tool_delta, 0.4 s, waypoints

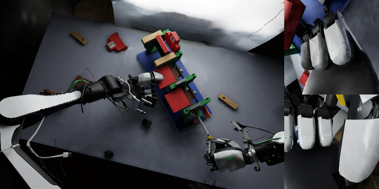R 265 889 31, -4 100 7, 89 0 46, 15, tips 44 94 69, 47 53 74, 26 78 11, 41 75 -2, 54 74 -18. L 71 872 284, 66 -1 75, 3 100 -1, 17, tips 40 -93 74, 40 -48 76, 23 -72 15, 36 -75 1, 52 -72 -12. Camera 985, 0 97 24, 100 0 0

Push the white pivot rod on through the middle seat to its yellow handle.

R511500501500500500485t500500500i500500500m500500500 L500499503501500500483i500500500
